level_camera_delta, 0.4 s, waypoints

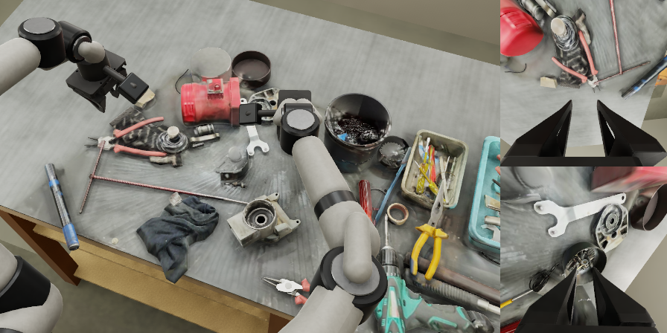R 89 886 636, 3 91 41, 2 -41 91, 25. L -290 811 642, 0 100 -1, -51 -1 -86, 41. Camera 947, 0 86 51, 100 0 0

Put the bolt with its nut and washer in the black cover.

R443497427466524541501 L500500500500500500501
